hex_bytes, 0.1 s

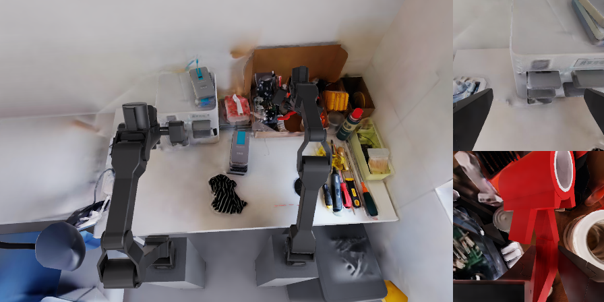R 267 828 667, 17 87 45, 87 8 -49, 15. L -226 663 468, 0 64 77, 100 -2 1, 85. Camera 940, -1 87 50, 100 2 0

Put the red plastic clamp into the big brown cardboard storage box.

8068077FE800800800FFF800800800800800800011
